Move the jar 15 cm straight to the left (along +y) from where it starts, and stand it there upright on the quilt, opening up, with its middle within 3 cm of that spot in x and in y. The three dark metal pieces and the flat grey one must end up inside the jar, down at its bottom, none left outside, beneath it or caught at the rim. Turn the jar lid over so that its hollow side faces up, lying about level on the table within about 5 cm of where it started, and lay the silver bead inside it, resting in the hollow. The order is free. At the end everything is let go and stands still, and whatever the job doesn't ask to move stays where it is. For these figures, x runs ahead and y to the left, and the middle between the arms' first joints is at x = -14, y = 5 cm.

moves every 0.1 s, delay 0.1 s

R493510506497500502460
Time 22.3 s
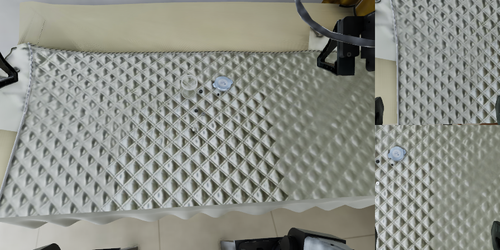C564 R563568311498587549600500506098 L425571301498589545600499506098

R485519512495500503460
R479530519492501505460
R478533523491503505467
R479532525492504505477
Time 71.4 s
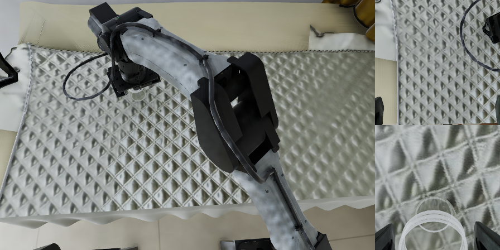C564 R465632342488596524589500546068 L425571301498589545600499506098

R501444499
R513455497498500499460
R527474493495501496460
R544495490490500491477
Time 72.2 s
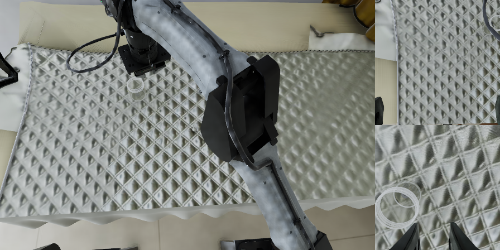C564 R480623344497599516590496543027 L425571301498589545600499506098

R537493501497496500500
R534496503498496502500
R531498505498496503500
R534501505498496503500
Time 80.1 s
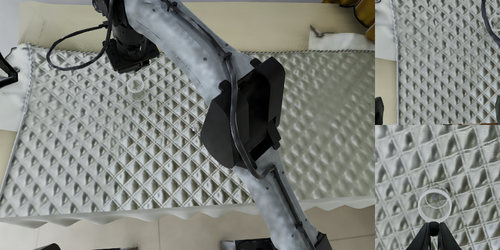C564 R466614342481596522588507548010 L425571301498589545600499506098

R496534506
R498536504497501498500
R497532505
R497527505
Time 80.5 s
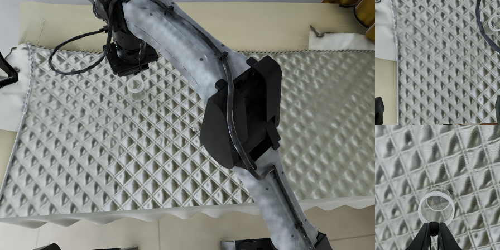C564 R466618342482596521588506547010 L425571301498589545600499506098

R497521505
R498520504
R499521503
R499519503
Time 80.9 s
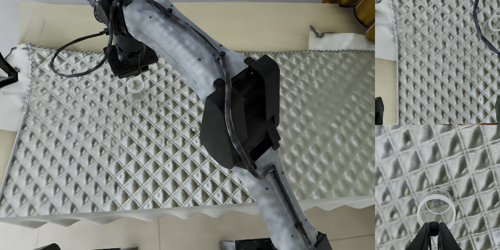C564 R465619343481596521588507548010 L425571301498589545600499506098

R499519503
R499518502
R500517502
R500514501
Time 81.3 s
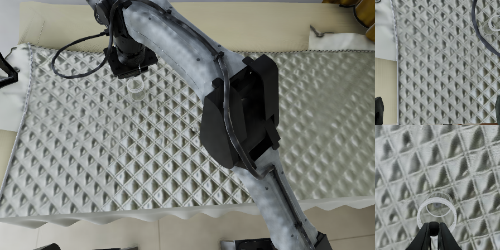C564 R465622343481596521588507547010 L425571301498589545600499506098

R501509500
R501502500
R501497500
R500496501
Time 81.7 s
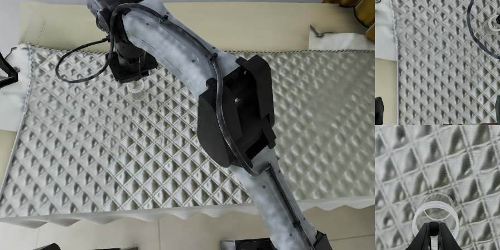C564 R465625343483597520588506547010 L425571301498589545600499506098

R500496500
R500496500
R500496500
R500497501
R500497500
R500497500
R500497500
R500497500
R500497500
R500497500
R500497500
R500497500
R499501500
R499505501
R500508501
R500510501
R500509500
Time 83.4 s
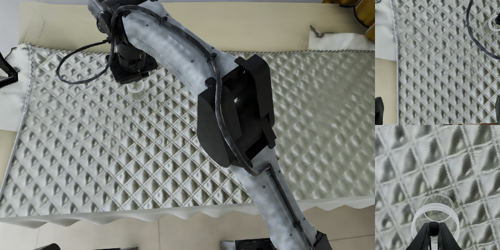C564 R465627343483597519588506547010 L425571301498589545600499506098

R498504501
R499503501
R498500502
R499497502
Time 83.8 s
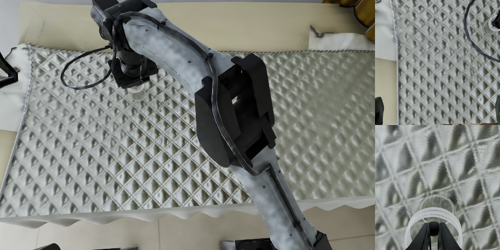C564 R465631343484597518588506547010 L425571301498589545600499506098

R499494502
R499494501502500501505
R499494500502500501505
R500494500
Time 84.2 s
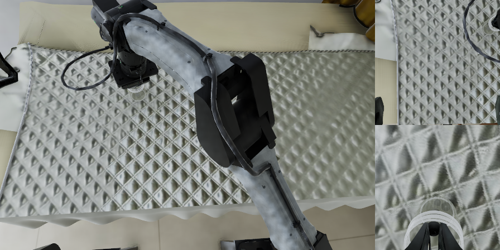C564 R465631343483597519588506547012 L425571301498589545600499506098

R501494501
R500494501
R500496501
hold
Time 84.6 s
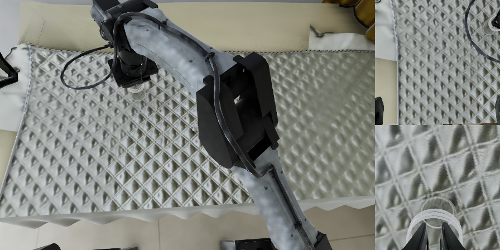C564 R465629343482596521588506547014 L425571301498589545600499506098

hold
R501502499
hold
hold
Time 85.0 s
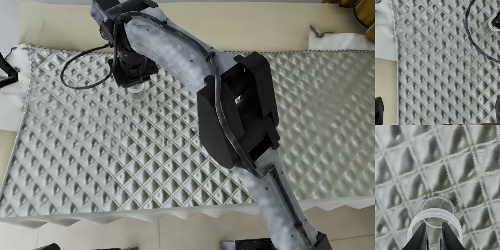C564 R465629343482596520588506547014 L425571301498589545600499506098

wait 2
R500490501
R500480501
R500470500
R501469499
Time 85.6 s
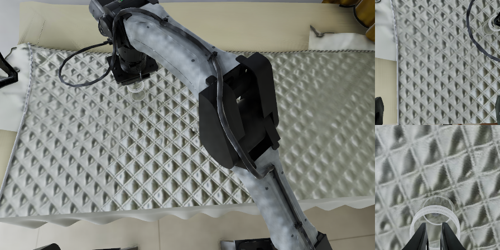C564 R464622344480595523588507547014 L425571301498589545600499506098

R514484497498507494540
R526502497496514490540
R536521497495520486537
R539525499497523485517
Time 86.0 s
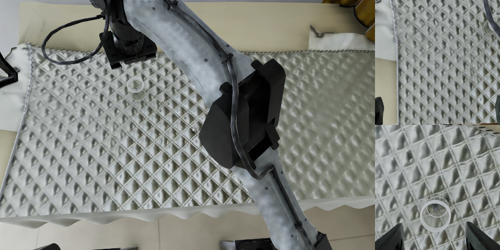C564 R467613345484595528592504539061 L425571301498589545600499506098

R540520501500525486509
R539506505505526488500
R538496508509526491500
R537494510512526491500
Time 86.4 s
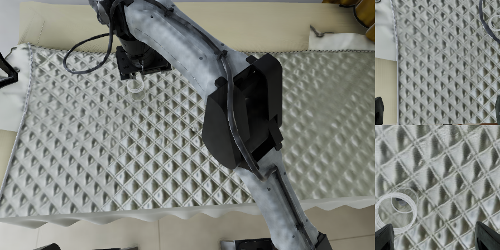C564 R478619344504596529598490517070 L425571301498589545600499506098

R537500510513525491500
R535505512513525491500
R535509511514525491500
R535509513515525492500
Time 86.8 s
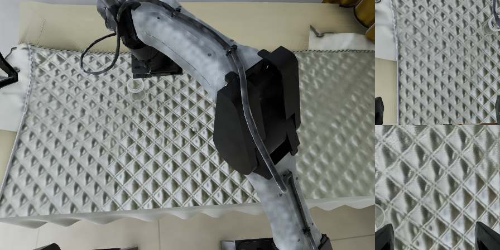C564 R488621346520591536598481493070 L425571301498589545600499506098

R536508512517524492500
R535504512518524492500
R535502513520523492500
R534501513520523492500
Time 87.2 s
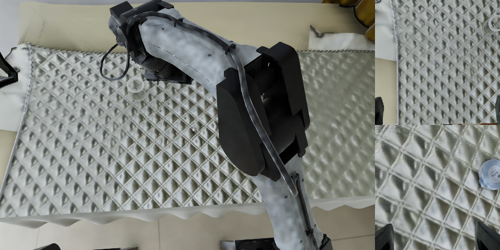C564 R497625347534585541593476472070 L425571301498589545600499506098

R536502511520522492500
R536502511521522492500
R537503510522521491500
R537502510522520491500
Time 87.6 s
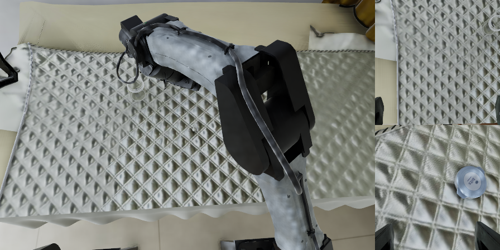C564 R508628350550573546582478447070 L425571301498589545600499506098

R536502510523519491500
R536502509523519491500
R536503509524518490500
R536504508524518490500
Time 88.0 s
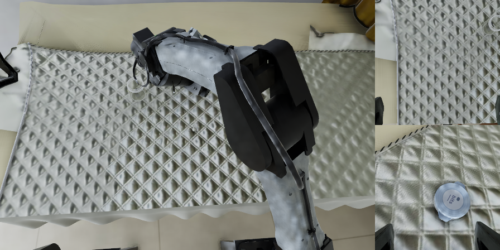C564 R516629352561562550571485432070 L425571301498589545600499506098

R537508507523517489500
R535511506521516489500
R527514504515511489500
R518522501508507490500
